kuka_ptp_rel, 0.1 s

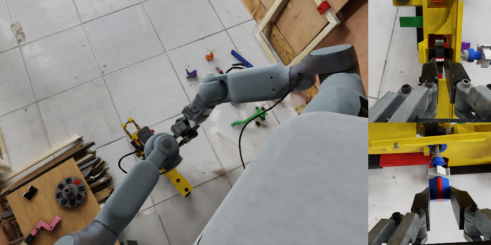R joints -54 40 -19 83 8 -4 -42, 322 -161 72, 10 60 -80, 98 -18 -1, 24. L joints 16 -80 68 -83 -123 14 -69, 334 -81 87, 16 -3 -99, -19 -98 0, 9. Camera 124 44 1181, 19 -26 -95, -80 -60 0

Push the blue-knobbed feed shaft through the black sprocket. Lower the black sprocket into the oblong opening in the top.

R: PTP_REL {A1 -0.11, A2 -0.09, A3 -0.02, A4 0.27, A5 -0.14, A6 -0.01, A7 0.48}
R: GRIP(0.0)
L: PTP_REL {A1 0.02, A2 0.00, A3 -0.03, A4 0.00, A5 0.10, A6 0.02, A7 -0.01}
L: GRIP(0.0)
